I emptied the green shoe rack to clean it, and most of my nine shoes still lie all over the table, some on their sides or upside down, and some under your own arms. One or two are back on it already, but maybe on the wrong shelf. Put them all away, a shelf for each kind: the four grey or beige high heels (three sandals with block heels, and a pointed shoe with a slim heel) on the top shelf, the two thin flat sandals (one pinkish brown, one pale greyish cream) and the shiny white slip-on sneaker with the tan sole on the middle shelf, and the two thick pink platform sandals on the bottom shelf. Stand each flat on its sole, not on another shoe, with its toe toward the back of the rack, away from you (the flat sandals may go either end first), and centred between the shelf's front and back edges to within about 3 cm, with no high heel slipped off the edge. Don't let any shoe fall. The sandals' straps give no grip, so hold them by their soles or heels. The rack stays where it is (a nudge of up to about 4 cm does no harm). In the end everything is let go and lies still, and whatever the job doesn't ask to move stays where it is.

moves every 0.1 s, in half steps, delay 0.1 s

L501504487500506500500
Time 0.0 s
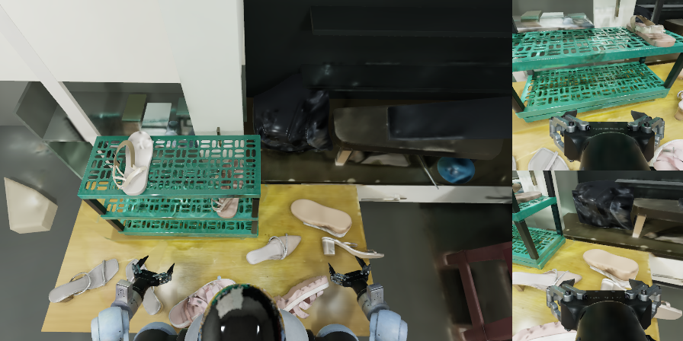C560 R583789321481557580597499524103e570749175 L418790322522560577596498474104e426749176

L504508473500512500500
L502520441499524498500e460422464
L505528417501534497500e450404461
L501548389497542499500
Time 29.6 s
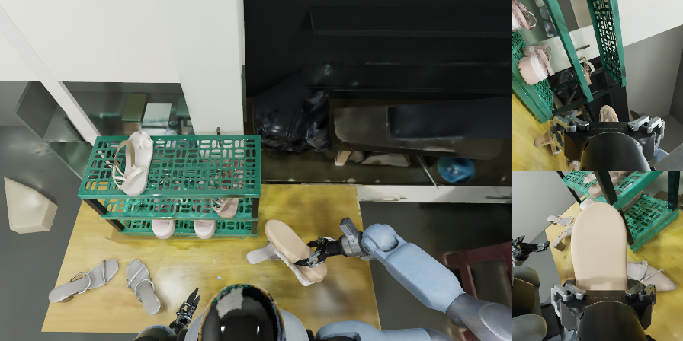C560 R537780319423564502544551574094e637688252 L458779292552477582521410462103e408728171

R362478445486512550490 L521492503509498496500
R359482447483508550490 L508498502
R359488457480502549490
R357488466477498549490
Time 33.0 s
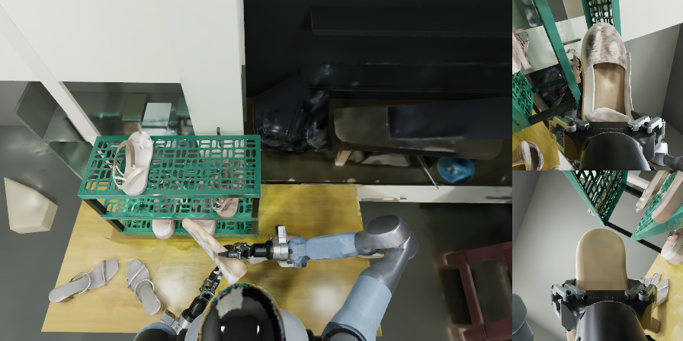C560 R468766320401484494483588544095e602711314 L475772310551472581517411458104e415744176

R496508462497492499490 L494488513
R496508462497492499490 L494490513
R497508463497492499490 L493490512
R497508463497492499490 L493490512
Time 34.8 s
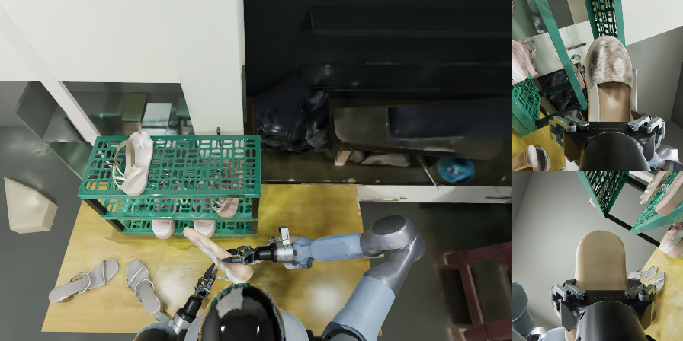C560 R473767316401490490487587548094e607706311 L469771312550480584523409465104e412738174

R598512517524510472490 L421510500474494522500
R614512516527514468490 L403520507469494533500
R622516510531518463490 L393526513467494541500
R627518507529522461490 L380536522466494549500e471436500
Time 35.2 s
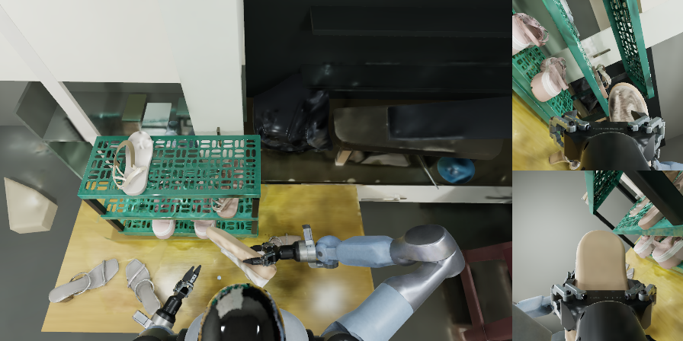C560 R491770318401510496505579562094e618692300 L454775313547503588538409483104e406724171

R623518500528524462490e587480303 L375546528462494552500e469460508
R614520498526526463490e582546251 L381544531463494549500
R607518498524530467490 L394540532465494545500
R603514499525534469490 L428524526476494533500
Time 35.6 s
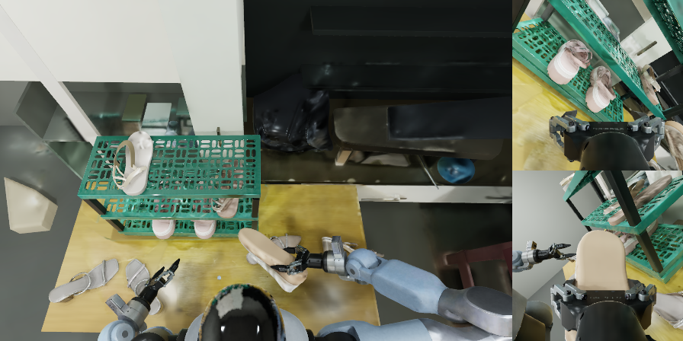C560 R519777318410539518539556573094e635684259 L426788318531548582570430514104e398714174

R637530493526542456490e444320506 L456508520486496519500
R665540491524554453490e443352490 L482502509493500507500
R664534490520558458490e459406482 L496496508
R644530493514554467490 L501498504e504510499
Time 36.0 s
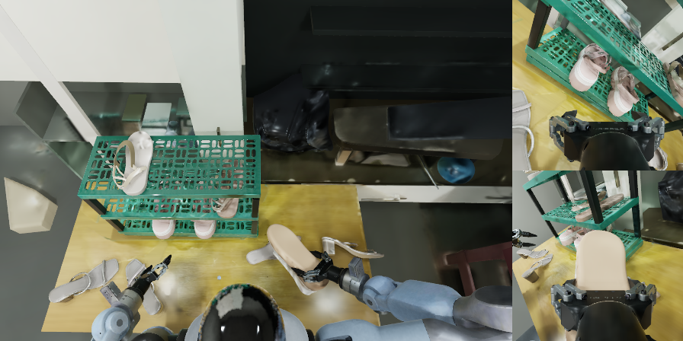C560 R545783318434555550572527564094e628661257 L418791321522560577578442522104e392715178

R634526502514552471490 Le504510499
R628522511513548477490e514518464
R615518514511542481490e521530452
R583510517508530487490
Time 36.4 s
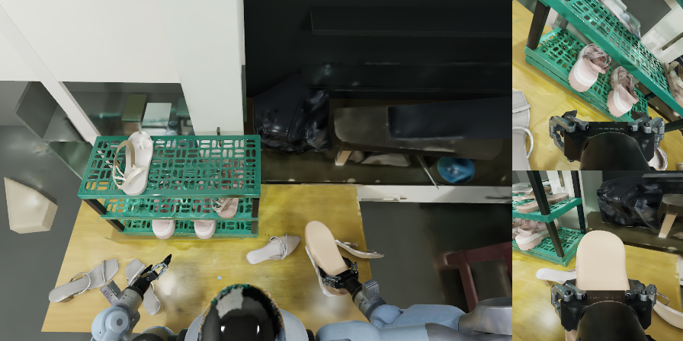C560 R573788319468559574593505536094e627659252 L418790322523560577578442522104e393716178

R557508513504520492490
R529502507502510496490
R514502503e503506483
R508500502e503506486
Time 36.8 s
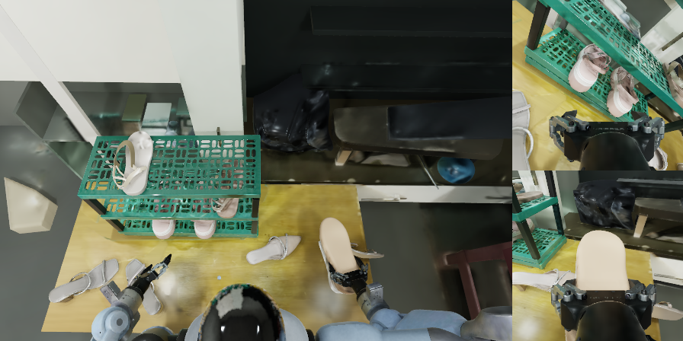C560 R582789321480558579597500525094e629661249 L418790322523559577578442522104e393716178

R506500501
R507502500
R507502500
R506502501
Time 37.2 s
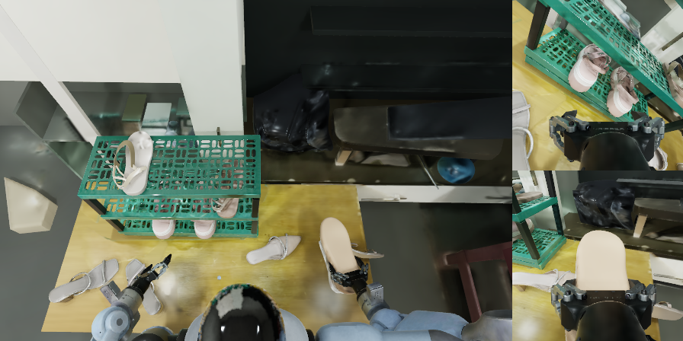C560 R582789321480558579597499525094e629662248 L418790322523559577578442522104e393716178

hold
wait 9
R491502516501504509490 L507500500504506507500
R481506529502508521490 L513500501512512514500
R458508567504516538490 L531498503521524527500
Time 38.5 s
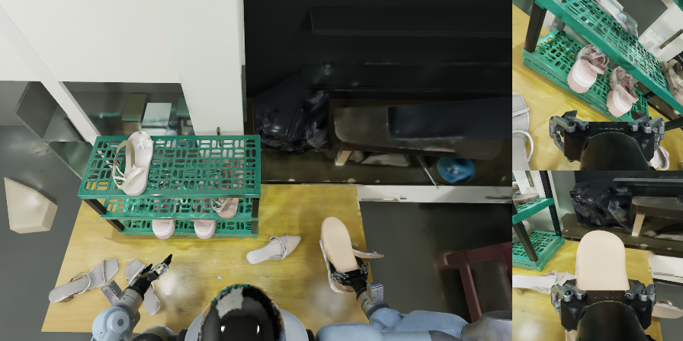C560 R582790323480557580598504522094e631666247 L418790322523558578581444518104e392716178

R446512596504524553490e539620472 L545500503528534539500
R430512619506528563490e536656478 L567500503535544546500
R429514631506530566490 L579502503540548553500
R427514633504532567490 L593500506541546554500
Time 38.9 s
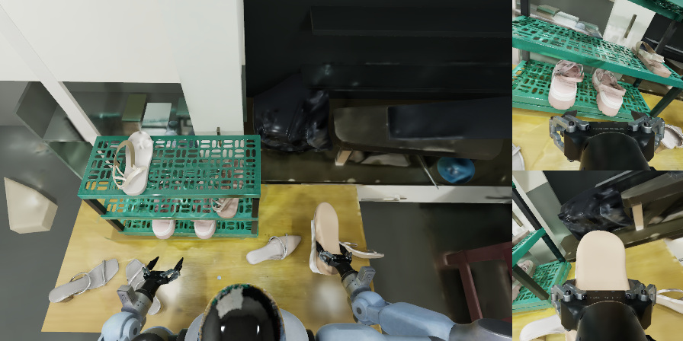C560 R570794342475547584590543503094e636691244 L429789324528546584595474483104e389716181

R429514631504534567490 L602498509542544556500e477540534
R430514619503534570490 L614496513544542555500e484562537
R438512609503536573490 L622494517545540554500
R450508584502536571490e428664486 L633494522543538551500
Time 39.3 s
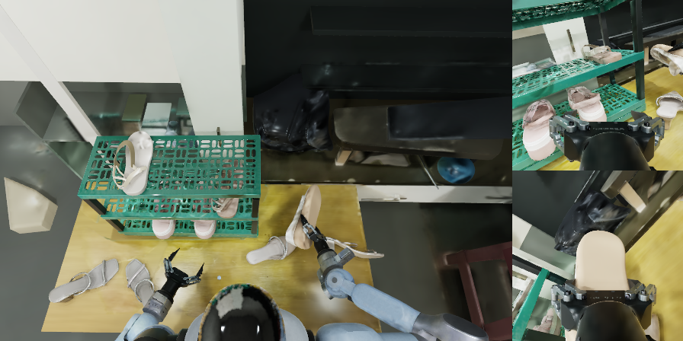C560 R556799364476536590561578485094e634725247 L446789325537535586587521455104e384722187

R456504560500536572490e415654463 L635496526540536550500
R477504523499534570490 L638494531539534548500
R484498501502530564490 L638492533538532547500
R494496492503522544490 L638494538535530546500e540614574
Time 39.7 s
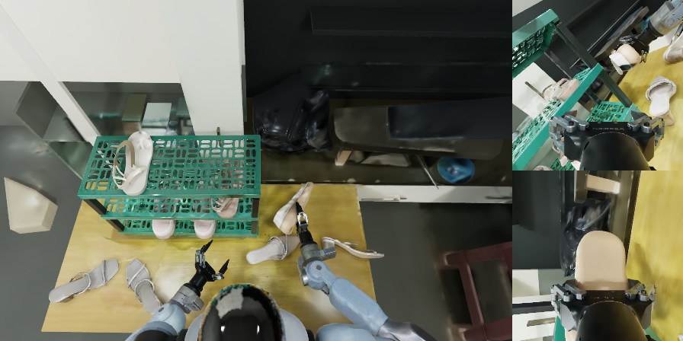C560 R545800376484525596501597475094e618755242 L477788331549525583550570449104e384744202

R497494488502514528490e455540451 L636496542534530547500e547610584
R503492493502506513490e470524462 L634494546531530547500
R501492497 L633496548529530548500
R501492502 L619494546526528543500
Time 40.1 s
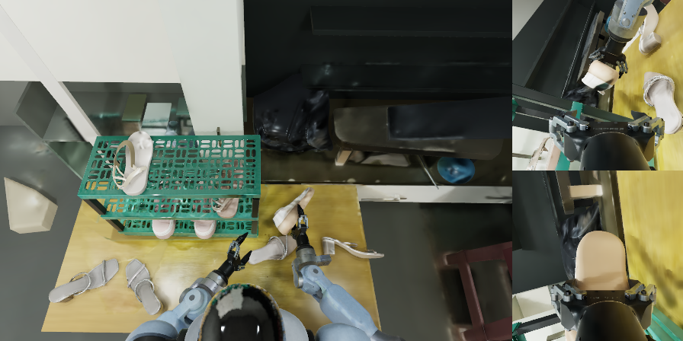C560 R545801374489522597482595476094e610763234 L504790339558527577508592462104e393764220

R498492501 L607496542521526539500
R498492501 L576496531516518528500
R498492501e486510486 L552494521511512517500
R500494500e486510486 L524502508504506509500
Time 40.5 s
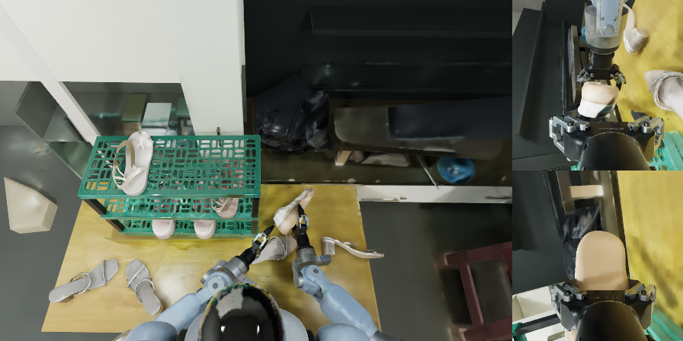C560 R545800375489522597482595476094e610763233 L522790346562532572479595476104e401775240

L509496503
hold
hold
hold
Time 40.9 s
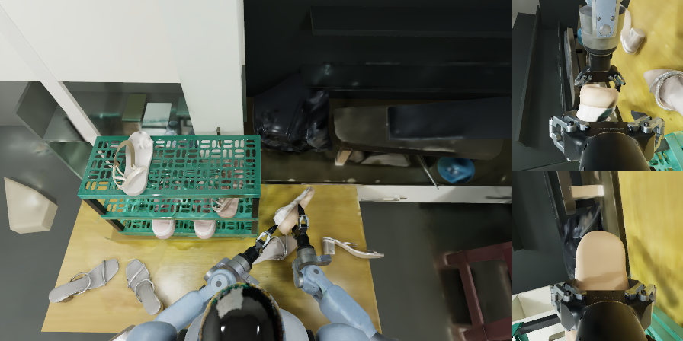C560 R545800375489522597481595477094e608764232 L524790347562533571476594477104e403776243

hold
hold
hold
hold
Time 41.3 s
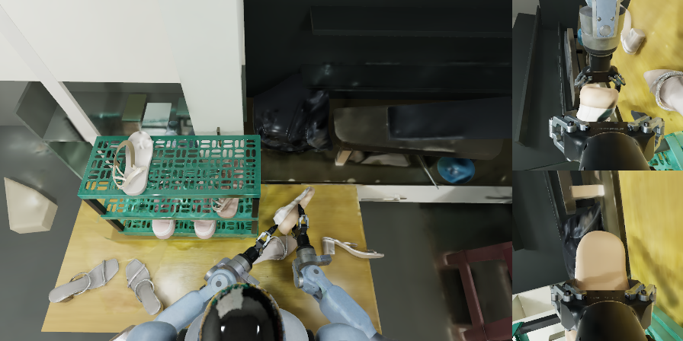C560 R545800375489521597482596477094e608764232 L524790347562533571476594477104e403777243

hold
L503498501
L507498500
L516496502
L522496504498500501500
L528502513
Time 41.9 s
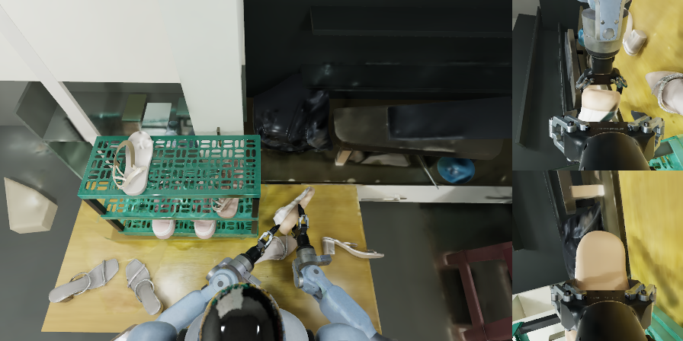C560 R545800375489521597482595477094e608764232 L527789347562533571476594477104e405778244

L532506522498498501500
L531514532
L532516537
L531522539
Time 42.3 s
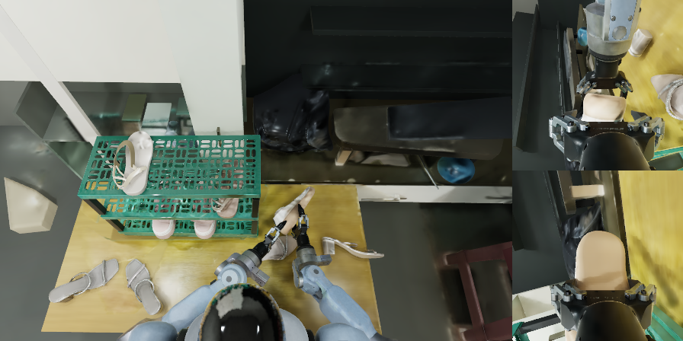C560 R545800375489521597482595477094e608764232 L533790352562534571476594476104e412781249

L533524538
L529520536
L525520531
L521516527
